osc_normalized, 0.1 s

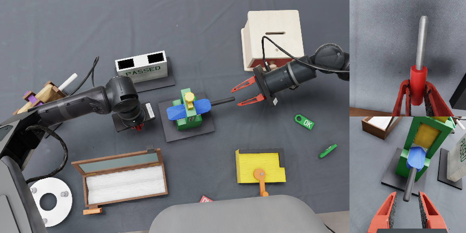R 419 -136 135, -12 80 -59, 90 34 27, 34. L 389 151 45, -11 -3 -99, 24 -97 0, 13. Camera 211 64 921, 22 -3 -98, -12 -99 0

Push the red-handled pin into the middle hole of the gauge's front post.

[-0.004, 0.005, 0.011, 0.027, -0.107, 0.079, 0.31, 0.000, 0.000, 0.000, 0.000, 0.000, 0.000, 1.00]
